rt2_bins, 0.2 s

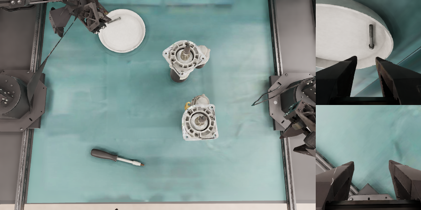R -139 -327 200, -29 30 -91, 71 70 1, 39. L 285 178 57, 20 -46 -86, 92 40 0, 21. Camera -164 13 799, 19 -2 -98, 1 -100 2

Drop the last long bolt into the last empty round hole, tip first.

0 128 128 128 128 128 128 108 128 129 129 128 128 128 184
